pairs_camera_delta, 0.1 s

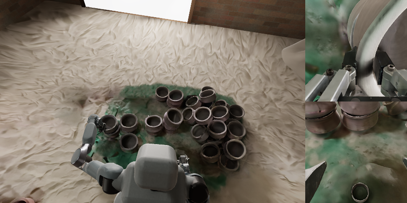R 228 464 1355, -7 -34 94, 100 -5 6, 101. L -471 293 1549, 5 47 88, 28 -85 44, 19. Camera 1626, 1 -56 -83

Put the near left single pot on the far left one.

L: position x=+1 y=+5 z=+5 rotation rx=+1.2 ry=+0.1 rz=-0.1 grip=-13
